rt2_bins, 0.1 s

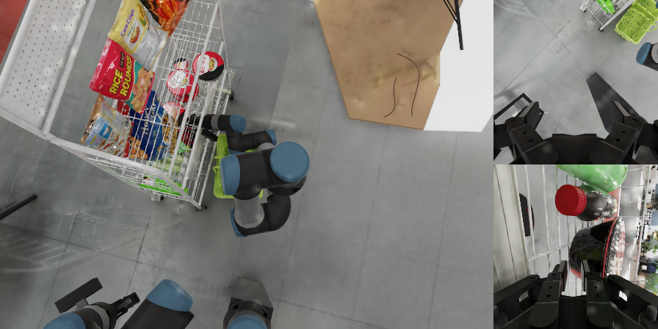R 472 -487 -474, 86 0 -51, 51 0 86, 19. L 330 246 296, 0 0 -100, -68 -74 0, 85. Camera 61 18 1297, 5 -20 -98, -97 -25 0

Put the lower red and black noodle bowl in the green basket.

0 128 128 131 128 128 128 199 128 128 128 128 128 128 0
